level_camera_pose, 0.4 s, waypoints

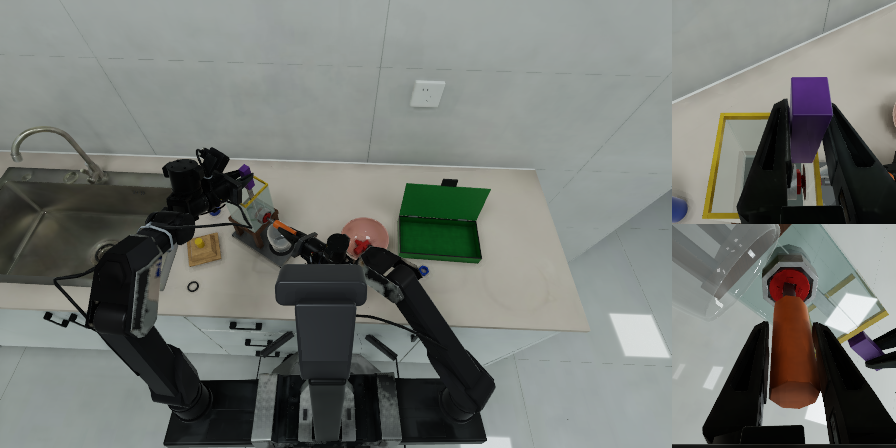R -137 845 500, -82 -7 56, -36 -70 -62, 23. L -218 667 553, 53 33 78, 83 -1 -56, 18. Camera 981, 1 85 52, 100 -1 0
R466711375418493556464430438023 L445667388553533578583499444018

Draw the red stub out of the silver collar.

R466711375418493556464430438000 L443667390552534579584500445000
